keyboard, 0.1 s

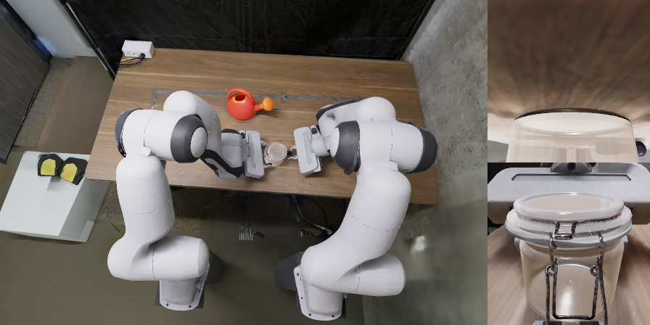R 194 1071 481, -87 49 -7, -8 0 100, 10. L 100 1063 474, 91 41 7, -8 1 100, 75. Camera 1100, 0 92 38, 100 0 0

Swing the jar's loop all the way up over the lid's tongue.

R> r5 l1 z2 L> x4
